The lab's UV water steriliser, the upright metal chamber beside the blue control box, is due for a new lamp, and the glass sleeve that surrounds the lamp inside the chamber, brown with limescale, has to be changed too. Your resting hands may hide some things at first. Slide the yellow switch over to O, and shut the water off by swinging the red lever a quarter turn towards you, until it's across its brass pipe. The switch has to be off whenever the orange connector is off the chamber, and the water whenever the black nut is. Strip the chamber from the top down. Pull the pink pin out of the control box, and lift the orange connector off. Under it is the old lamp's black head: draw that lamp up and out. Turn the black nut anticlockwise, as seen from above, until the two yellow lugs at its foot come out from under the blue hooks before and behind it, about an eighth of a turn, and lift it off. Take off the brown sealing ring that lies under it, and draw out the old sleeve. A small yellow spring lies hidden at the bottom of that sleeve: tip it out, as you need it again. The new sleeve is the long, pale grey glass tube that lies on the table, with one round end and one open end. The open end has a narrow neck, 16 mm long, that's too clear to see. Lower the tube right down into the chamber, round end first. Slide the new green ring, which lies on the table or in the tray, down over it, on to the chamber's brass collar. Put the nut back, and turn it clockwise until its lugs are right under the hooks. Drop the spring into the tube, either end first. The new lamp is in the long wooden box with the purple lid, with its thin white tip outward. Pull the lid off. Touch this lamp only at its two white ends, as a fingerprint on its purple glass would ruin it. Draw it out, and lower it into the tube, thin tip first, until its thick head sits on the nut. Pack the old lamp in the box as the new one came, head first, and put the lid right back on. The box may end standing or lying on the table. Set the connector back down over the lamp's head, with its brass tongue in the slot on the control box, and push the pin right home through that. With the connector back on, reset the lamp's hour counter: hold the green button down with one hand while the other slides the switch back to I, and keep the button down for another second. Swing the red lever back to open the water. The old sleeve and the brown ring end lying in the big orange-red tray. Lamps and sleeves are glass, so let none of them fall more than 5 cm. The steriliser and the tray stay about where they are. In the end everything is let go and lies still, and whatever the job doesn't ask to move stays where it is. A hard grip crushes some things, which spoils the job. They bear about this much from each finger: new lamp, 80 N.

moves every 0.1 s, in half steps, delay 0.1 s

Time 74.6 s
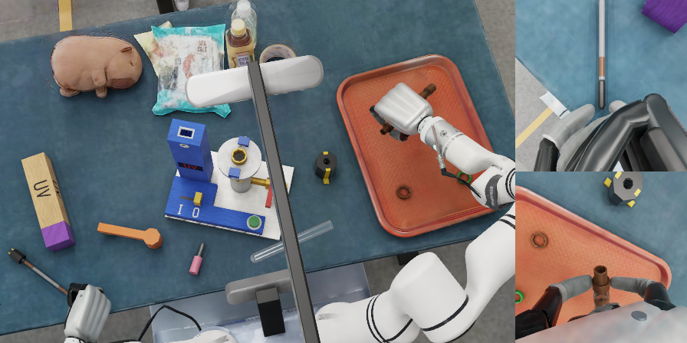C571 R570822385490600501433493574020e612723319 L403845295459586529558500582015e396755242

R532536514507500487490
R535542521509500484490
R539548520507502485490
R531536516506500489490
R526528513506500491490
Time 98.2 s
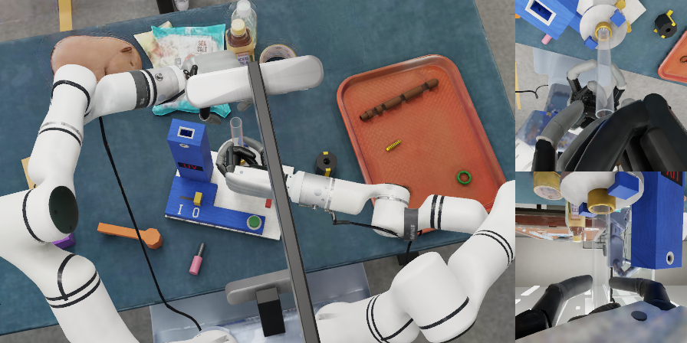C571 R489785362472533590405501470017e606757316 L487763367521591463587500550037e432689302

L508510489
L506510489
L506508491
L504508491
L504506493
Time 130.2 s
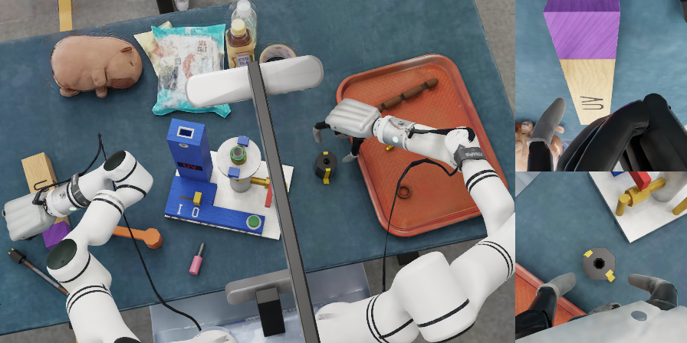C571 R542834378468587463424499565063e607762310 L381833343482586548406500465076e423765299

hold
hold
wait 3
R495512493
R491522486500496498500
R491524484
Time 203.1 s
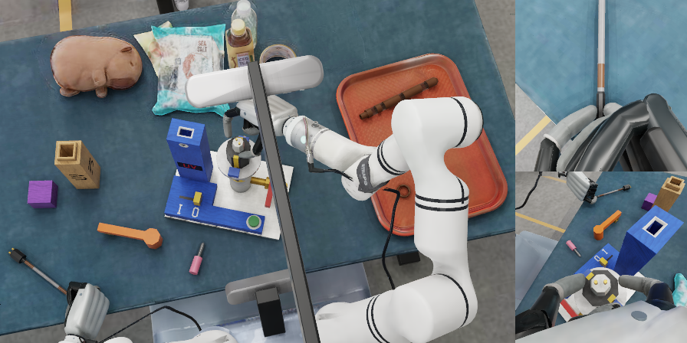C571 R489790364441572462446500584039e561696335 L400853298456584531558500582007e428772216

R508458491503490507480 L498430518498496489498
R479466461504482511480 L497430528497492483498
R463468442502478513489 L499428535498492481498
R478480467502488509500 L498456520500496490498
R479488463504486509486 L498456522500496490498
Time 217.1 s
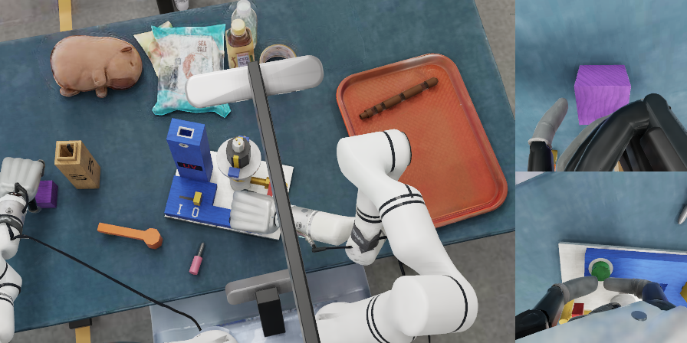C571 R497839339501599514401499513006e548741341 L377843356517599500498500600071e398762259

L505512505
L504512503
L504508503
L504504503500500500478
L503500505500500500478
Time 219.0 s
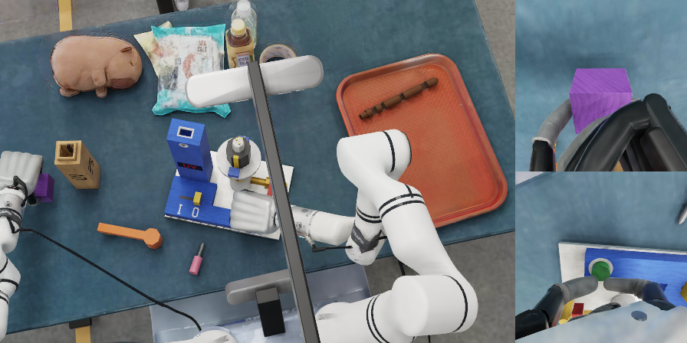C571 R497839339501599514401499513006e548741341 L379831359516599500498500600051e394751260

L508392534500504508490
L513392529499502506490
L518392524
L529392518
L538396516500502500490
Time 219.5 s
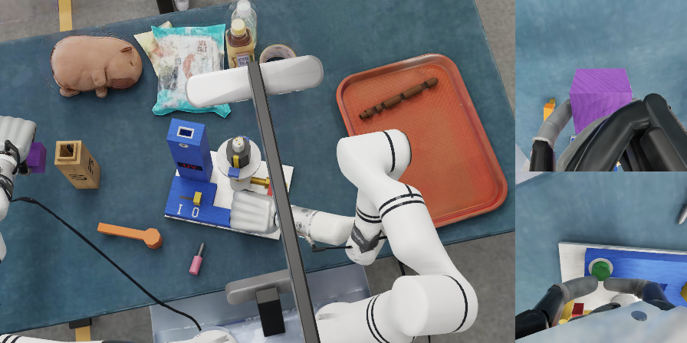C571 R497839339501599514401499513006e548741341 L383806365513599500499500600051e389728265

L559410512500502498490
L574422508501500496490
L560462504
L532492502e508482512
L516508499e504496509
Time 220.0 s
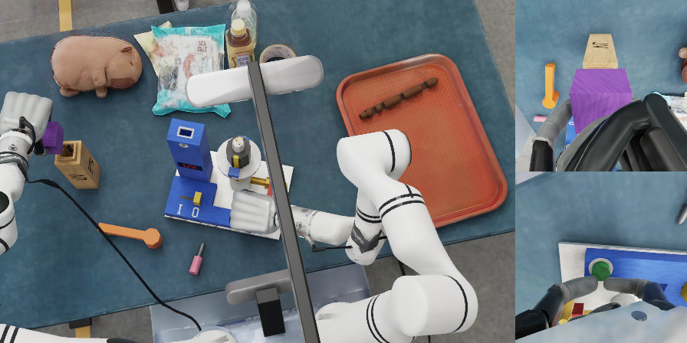C571 R497839339501599514401499513006e548741341 L397789368517599500499500600051e393709268

L515506499
L512506500500500498490
L514506501
L514506501
L512504500
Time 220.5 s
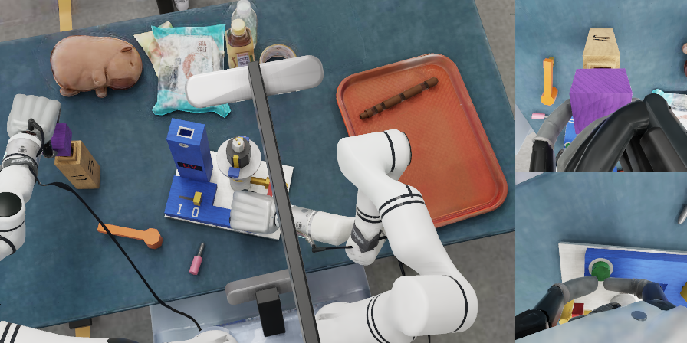C571 R497839339501599514401499513006e548741341 L400791368517599500499500600051e393709270

L508502502
hold
hold
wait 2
L500506500
L500510500500500498490
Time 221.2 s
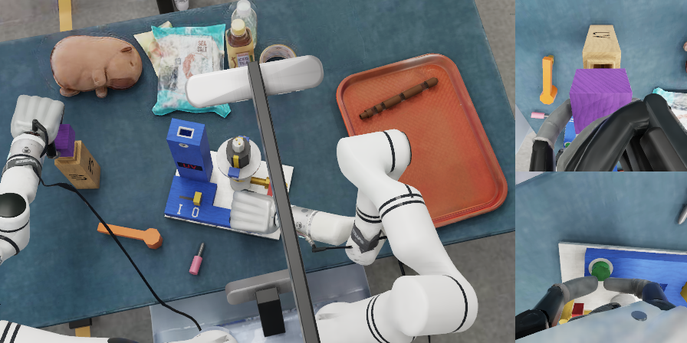C571 R497839339501599514401499513006e548741341 L402792368517599500499500600051e393710270

L500512500
L498512500
L498514500
L496512499
L496512499
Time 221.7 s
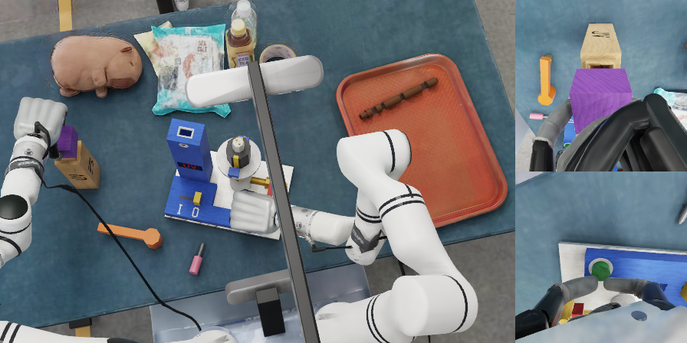C571 R497839339501599514401499513006e548741341 L402794368518598500499500600051e392713270

L498514500
L496514499
L496512499
L496512499
L498512498
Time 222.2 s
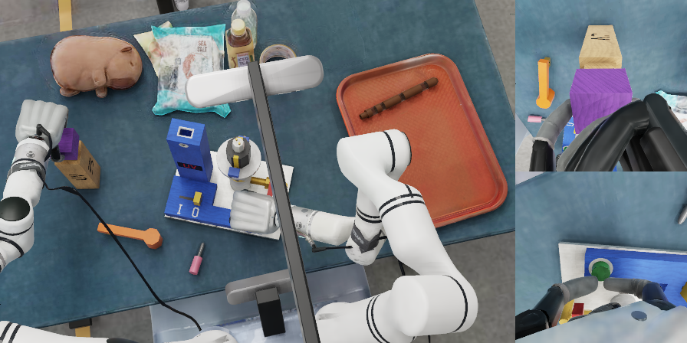C571 R497839339501599514401499513006e548741341 L402797368518598500499500600051e391716270

L498512498
L498514500
L498512500
L496512499
L496514499
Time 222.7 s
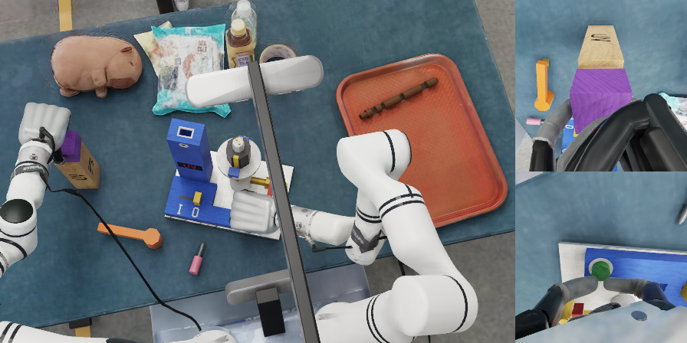C571 R497839339501599514401499513006e548741341 L402800368518598500499500600051e391719270

L496514499
L498512500
L498512500
L500508498
hold
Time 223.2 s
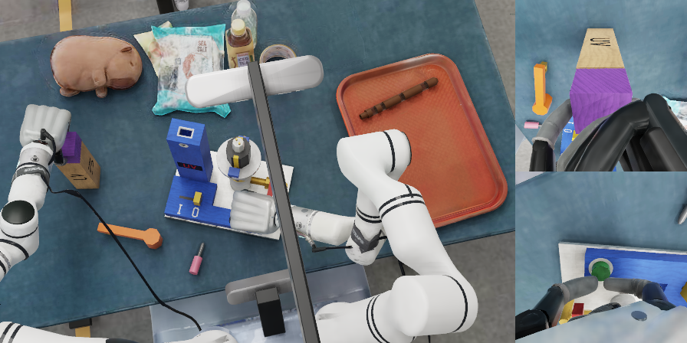C571 R497839339501599514401499513006e548741341 L402803368518598500499500600051e391721271

hold
hold
L498502500500500498532
L500502500500500498532
L500502498500500500525
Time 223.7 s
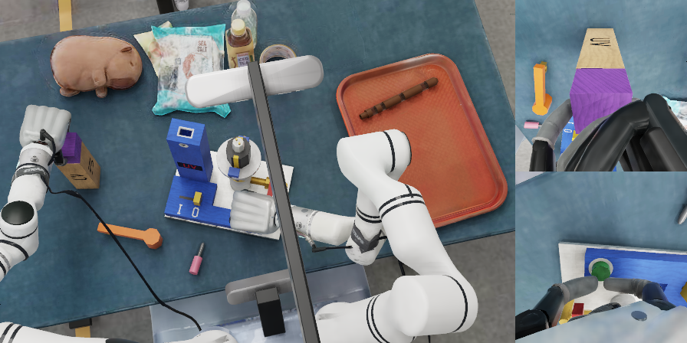C571 R497839339501599514401499513006e548741341 L402803368518598500499500600059e390722270

L500500498500500500507
L500500500500500500505
L498500500500500500505
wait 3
L496476501
L492452500
L518448491500506498464
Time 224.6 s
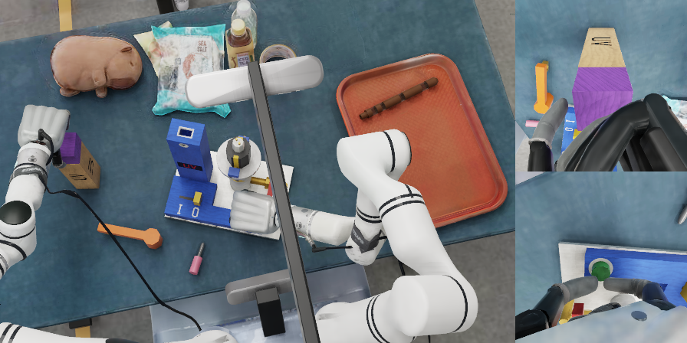C571 R497839339501599514401499513006e548741341 L400799368518598501498500600071e391719269

L551460480501510496464
L560472475501512494483
L544500464501510494500
L534524452499508494500
L538538444500508492500
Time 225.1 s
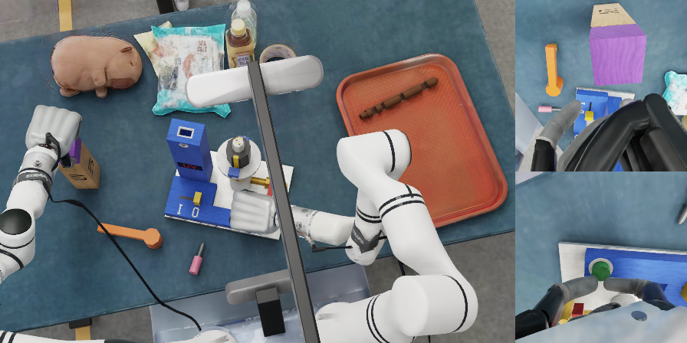C571 R497839339501599514401499513006e548741341 L410794362522598500507499600037e391714264

L523544447500508492500
L508552449498506491500
L500556451498504491500
L502536470499502494500
L497538473497502493500
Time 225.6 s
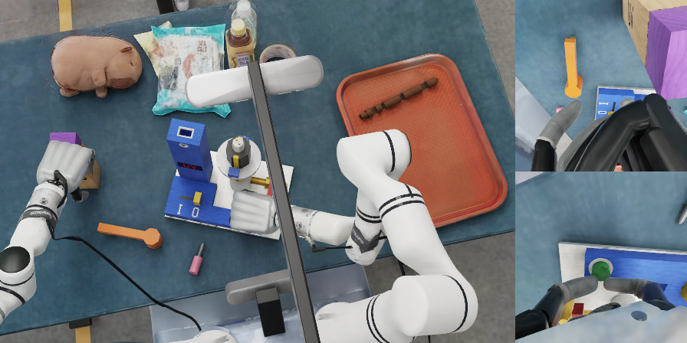C571 R497839339501599514401499513006e548741341 L414806349528596497512500599037e389727251

L492550470498504491500
L485564460496504489500
L493540476499502494500
L497542483500502492500
L502554482498504487500
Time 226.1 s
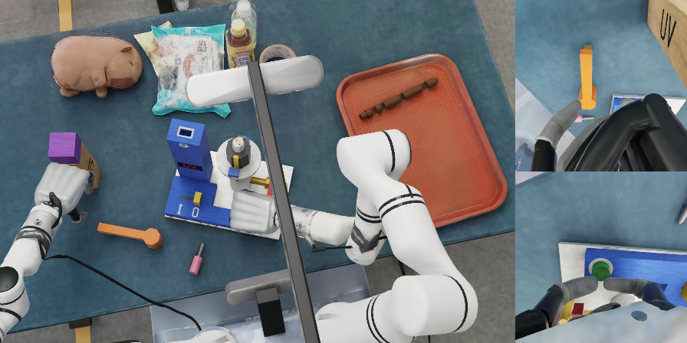C571 R497839339501599514401499513006e548741341 L412817342533594495515500599037e390738244

L498562477496502487500
L501544484498502489500
L505536487500502490500
L506530491500502492500e516540491
L508526491499502494500
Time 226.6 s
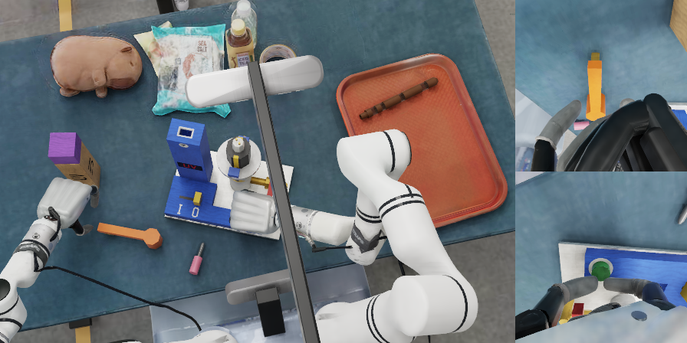C571 R497839339501599514401499513006e548741341 L412829338542590492517500598037e394749241

L505520495
L505518495499502496500
L505516497
L502514498501500496500
L506512499
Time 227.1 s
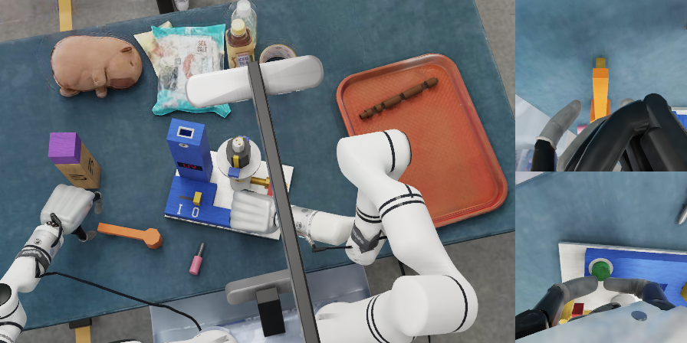C571 R497839339501599514401499513006e548741341 L413834336545589491519500598037e396755240

L505512497501500496500
L504508499
L502504498
hold
hold
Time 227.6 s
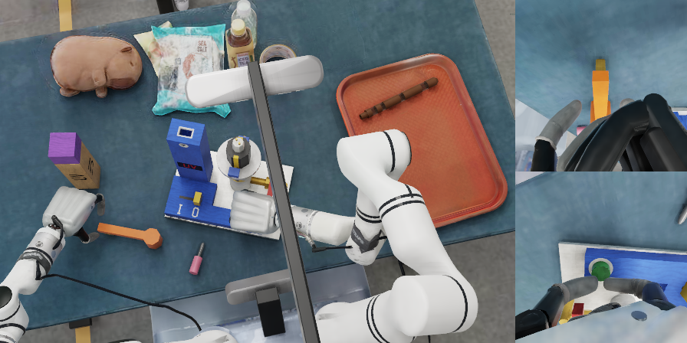C571 R497839339501599514401499513006e548741341 L413836336546588491519500598037e397757240

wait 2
L508514500
L513524498
L515526497
L509516498
L507514497
L507516497
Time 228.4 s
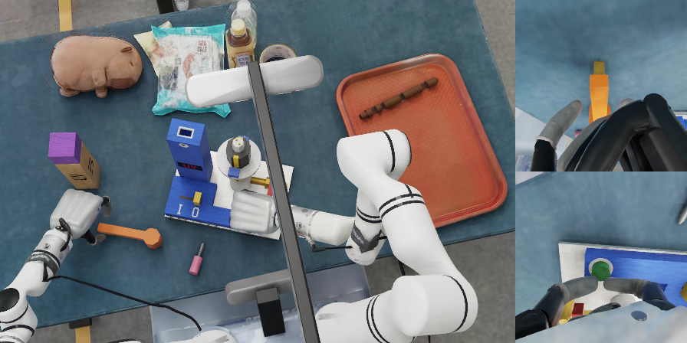C571 R497839339501599514401499513006e548741341 L416840336546588492519499598037e399761240

L509516498
L507514497
L505514497
L505512497498500500481
L504510499498502500481
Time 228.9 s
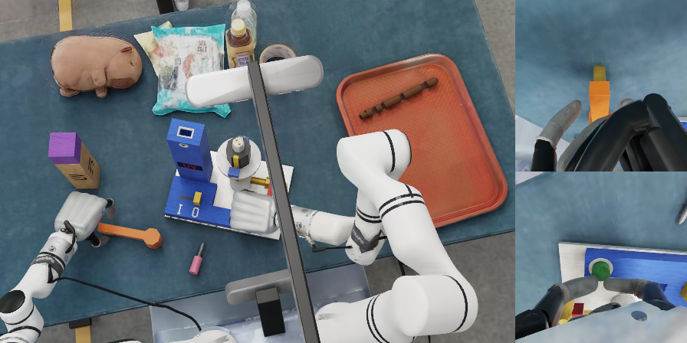C571 R497839339501599514401499513006e548741341 L417843335546588492519499598033e401763240

L504506501500502500474
L504502501500500500484
L502500500500500500488
L500500498500500500488
L500500498500500500488
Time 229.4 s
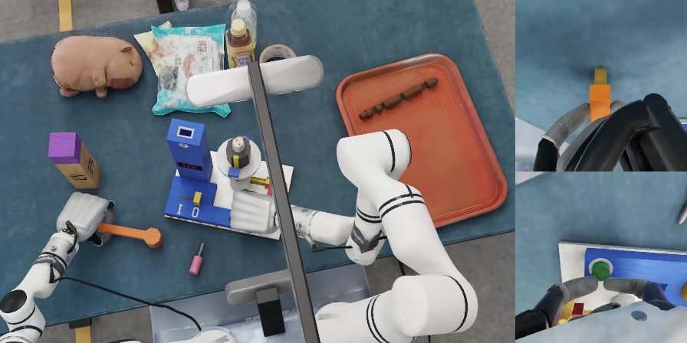C571 R497839339501599514401499513006e548741341 L418844335546588491519500598017e400763241

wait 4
L502472502
L505442505
L522414521
L540404532501500504490
L555398541503502505490
L559402542
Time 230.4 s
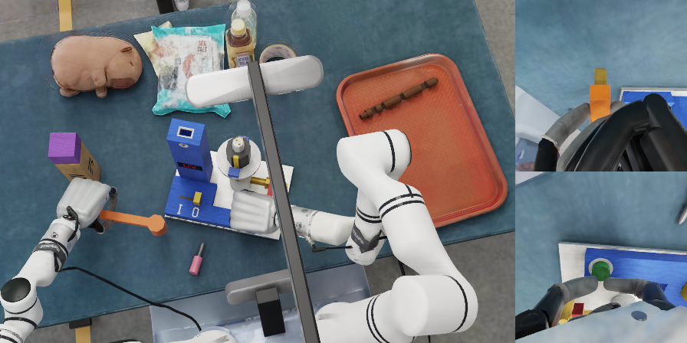C571 R497839339501599514401499513006e548741341 L425824341546589492518500598017e393747245

L555402541499502504490
L555400541
L553398539
L552398537500504500490
L552398535
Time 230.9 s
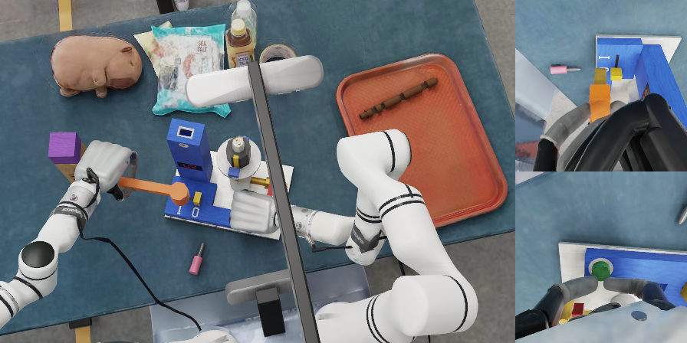C571 R497839339501599514401499513006e548741341 L438802350545589491519500598017e389723260

L550396534
L556398536500502500490
L559402540500502498490
L559430542
L551456539e548450546
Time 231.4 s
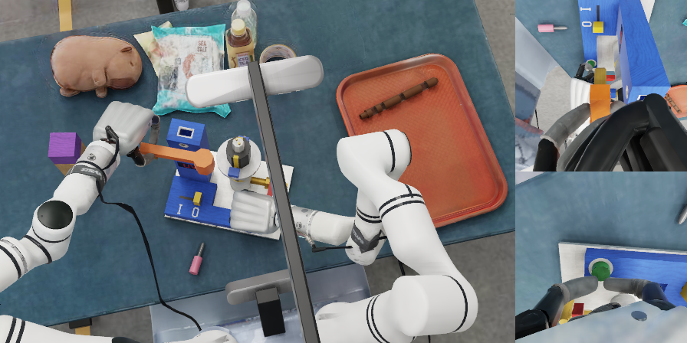C571 R497839339501599514401499513006e548741341 L452778358547588489520501598017e399698273

L543472531e541464539
L531476529
L520484520
L517498516
L517506516
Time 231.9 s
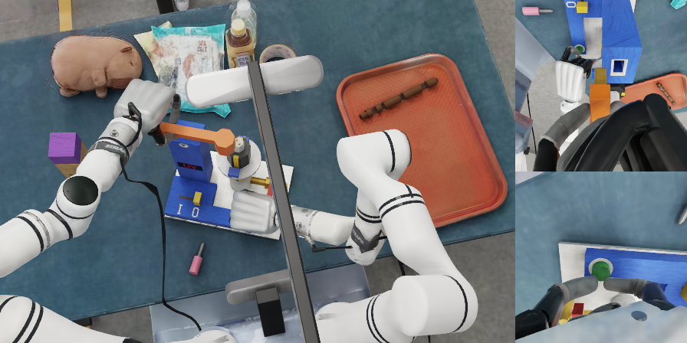C571 R497839339501599514401499513006e548741341 L461772365547588490521501598017e407691281

L520508514
L516504513
L512504511
L512504511
L513504509502500500490
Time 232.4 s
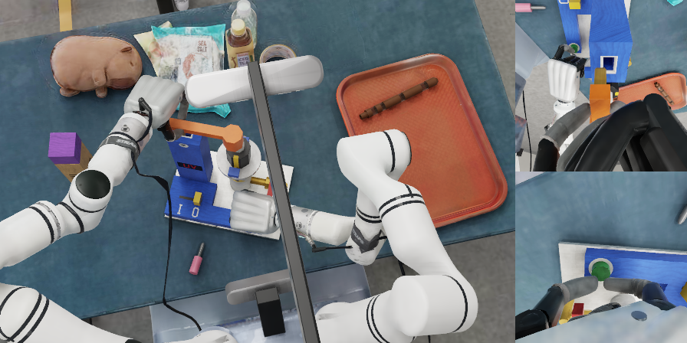C571 R497839339501599514401499513006e548741341 L465774367547588490521501598017e408693285

L513504509
L509502508
L507498504
L501496504
hold
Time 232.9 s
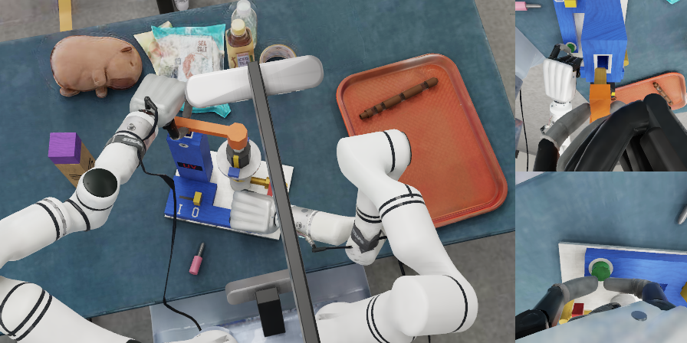C571 R497839339501599514401499513006e548741341 L466775369547588490521500598017e409694288

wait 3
L500504500
L498510498500500502490
L496514497
L498514498
L498516500
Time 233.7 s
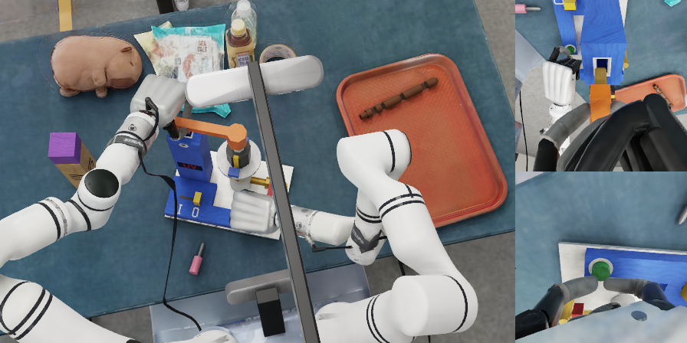C571 R497839339501599514401499513006e548741341 L466776369546588490521500598017e408695288

L500512500
L500510498
L500510500
L500512500
L500514498
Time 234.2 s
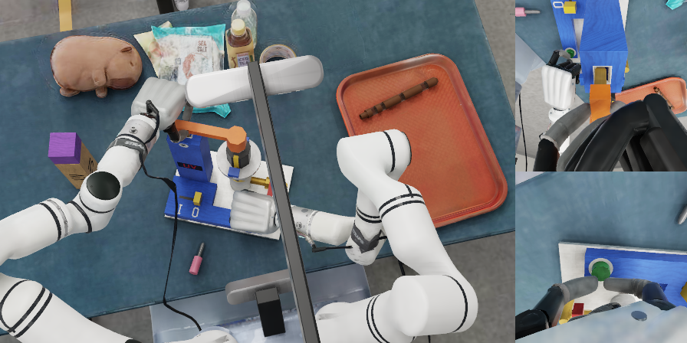C571 R497839339501599514401499513006e548741341 L466779369545589490521500598017e407698289

L500516498
L500518498
L498516498
L500516498
L500516500
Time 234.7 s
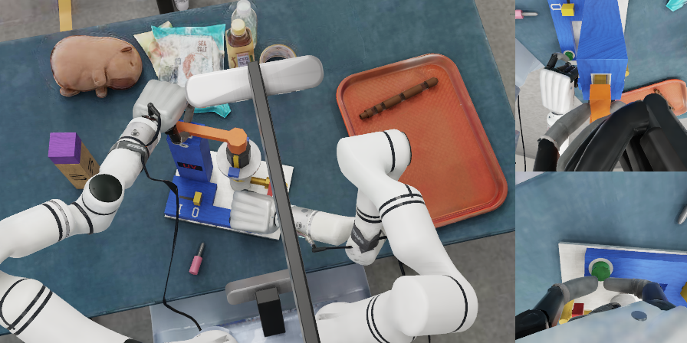C571 R497839339501599514401499513006e548741341 L466782369545589490521500598017e406701291

L502516500
L500514500
L500514500
L500508500
hold
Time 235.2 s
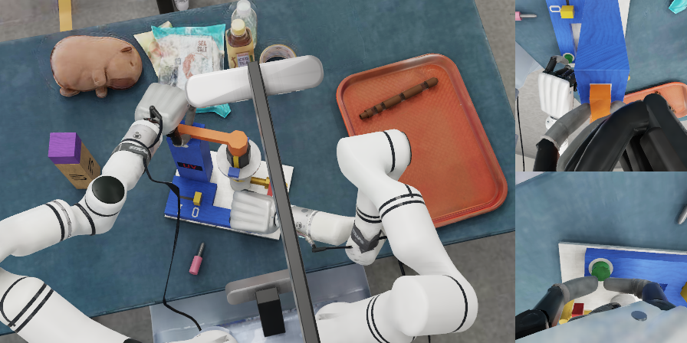C571 R497839339501599514401499513006e548741341 L466785369546588490521500598017e406704292

hold
hold
L500498500500500500523
L500496500500500500523
L500496500500500500516
L500498500500500500505
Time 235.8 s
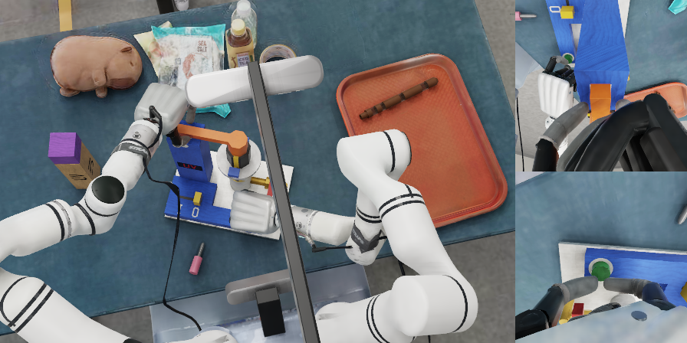C571 R497839339501599514401499513006e548741341 L466785369546588490521500598028e406703292

L489478502
L479456504
L479454492507514504505
L489464473515528507505
L496484460515534509505
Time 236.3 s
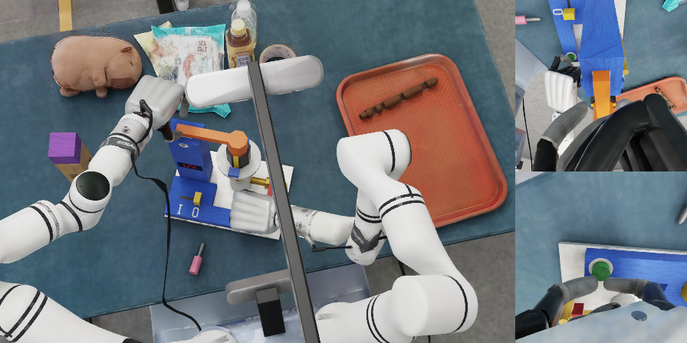C571 R497839339501599514401499513006e548741341 L463777367543590490530496595030e403701285

L500492459516534509505
L502506458516532509505
L505514456515532507500
L505524456513534507500
L503532456515534507500
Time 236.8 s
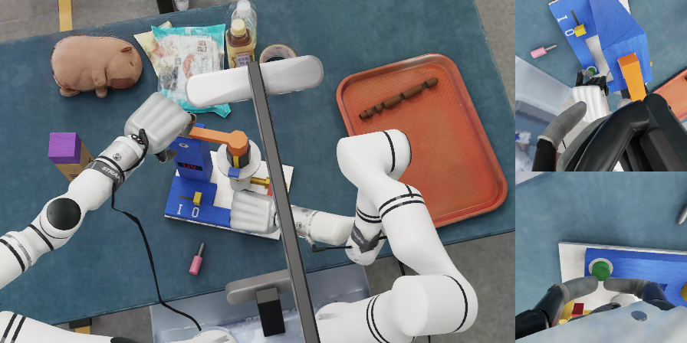C571 R497839339501599514401499513006e548741341 L463779357531595493558487580031e393713272

L503542456515532507500
L503548454513532507500
L503554454513532507500
L503558456513530505500
L502540470506520501500
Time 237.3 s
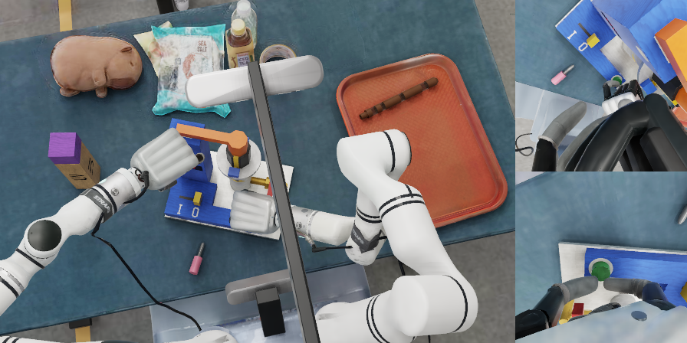C571 R497839339501599514401499513006e548741341 L463792346522598499580483558031e389733262

L502540470505518503500
L501550465513526507500
L504542468507520504500e513556478
L502540470505520503500
L501550465511526506500
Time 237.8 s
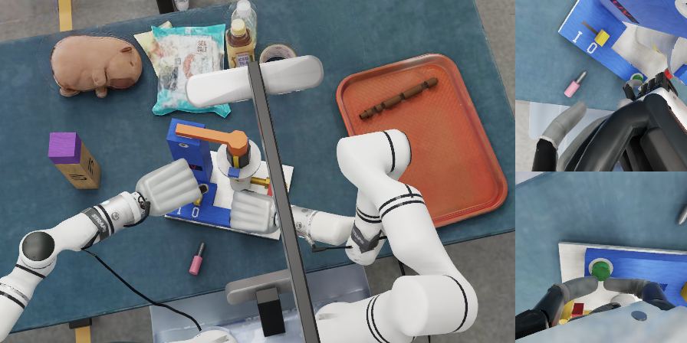C571 R497839339501599514401499513006e548741341 L463801339518598502589483542031e391746257

L502544468507520504500
L504544468507520504500
L503552462511526506500
L503544466505520505500
L503542466505520505500
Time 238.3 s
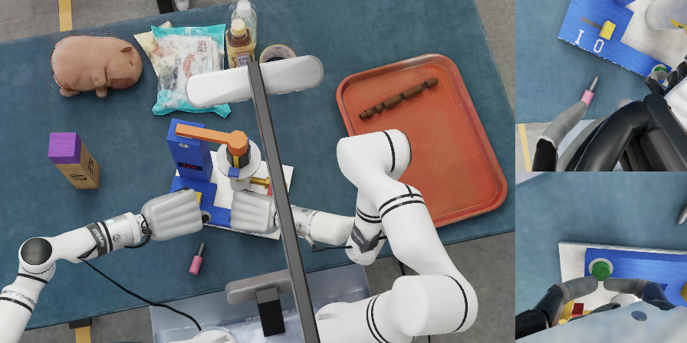C571 R497839339501599514401499513006e548741341 L463814330513599508597486520031e394756255

L501552464511526506500
L502542468507520505500
L502542468505520505500
L503552464511526506500
L503546466507520505500
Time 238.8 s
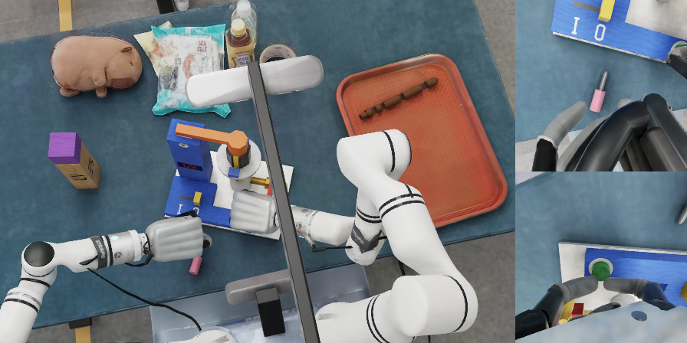C571 R497839339501599514401499513006e548741341 L463824324509598515600490501031e397760255

L504540468505520503500
L502542470509522504500
L502542470505520505500
L504526480504512503500
L503520484504510503500
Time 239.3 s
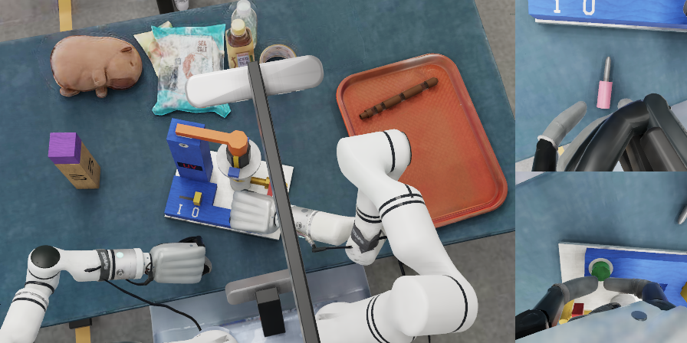C571 R497839339501599514401499513006e548741341 L463835316508597521598496483031e399764257

L503522484504510503500
L501520486504510503500
L502516488502508502500
L502512490502508502500
L504512491504508501500
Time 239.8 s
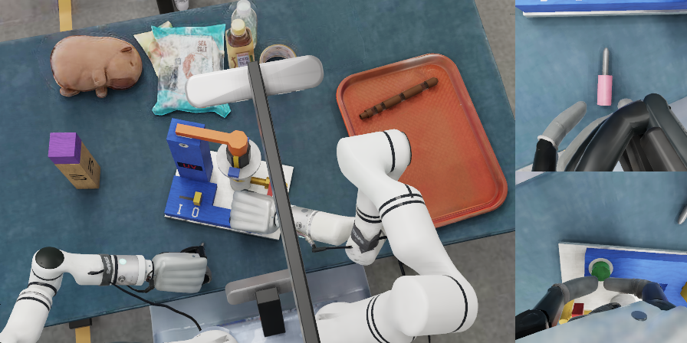C571 R497839339501599514401499513006e548741341 L463839314507597523597498476031e400766258

L502512490502506500500
L502512490502506500500
L501508494
L503504495
hold
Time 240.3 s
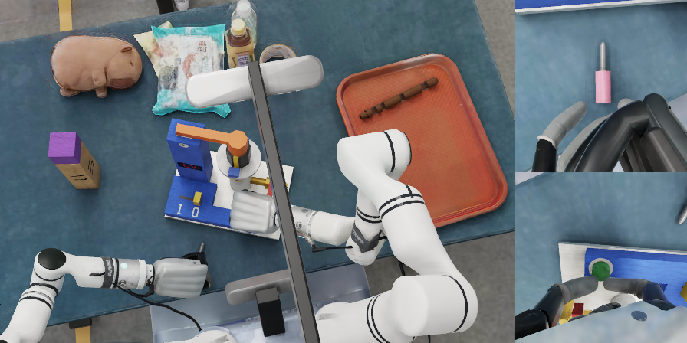C571 R497839339501599514401499513006e548741341 L463842312508597525596499472031e401766258

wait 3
L483492480
L467486461
L451486449
L447486451
L453490460
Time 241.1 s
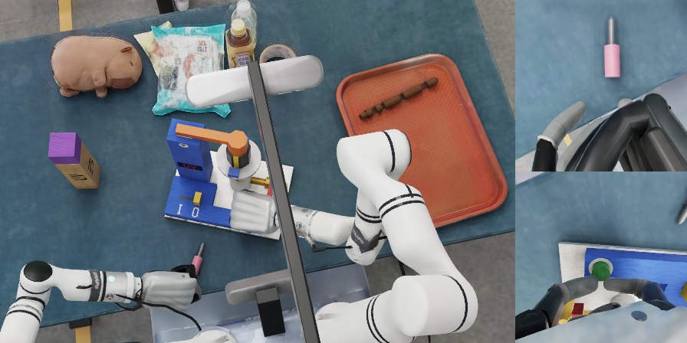C571 R497839339501599514401499513006e548741341 L457840304508596525596499471032e399764253

L454492462
L456492465
L458494465
L468496475
L473498480
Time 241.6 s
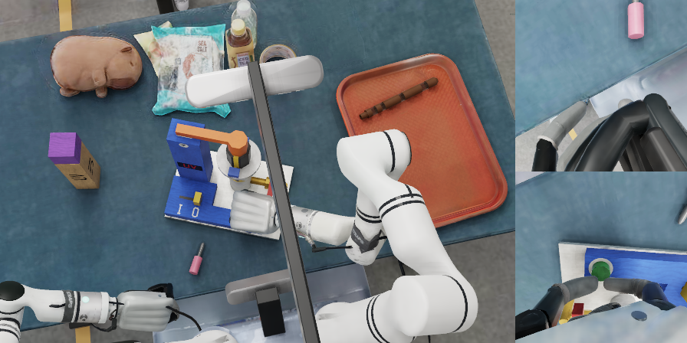C571 R497839339501599514401499513006e548741341 L447838295508596525596499471032e397759246

L476496485
L480496486
L484498489
L485498491
L485498491
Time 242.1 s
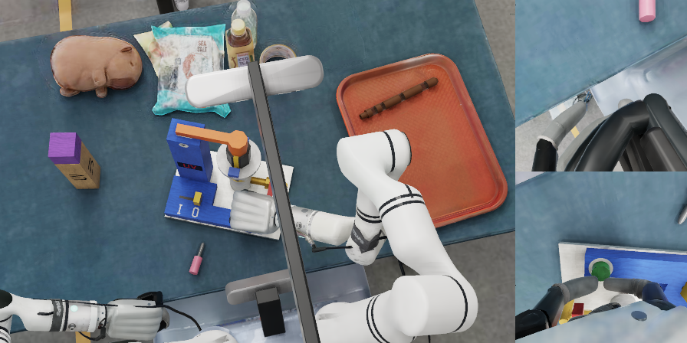C571 R497839339501599514401499513006e548741341 L443837291508597525596499471032e397758244

L485498491
L485498491
L491498496
L494498499
hold
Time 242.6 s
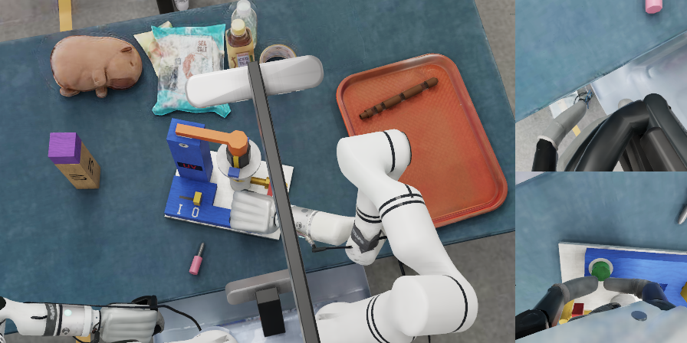C571 R497839339501599514401499513006e548741341 L440837289508597525596499471032e396757244

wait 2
L518504520
L541510541
L557510552
L557510550
L557510550
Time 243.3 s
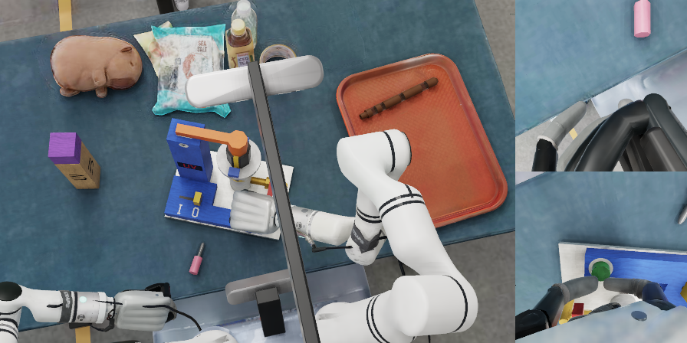C571 R497839339501599514401499513006e548741341 L449839298508597524596499472032e398761248

L540508536
L540510536
L545514541
L550514547
L531510529
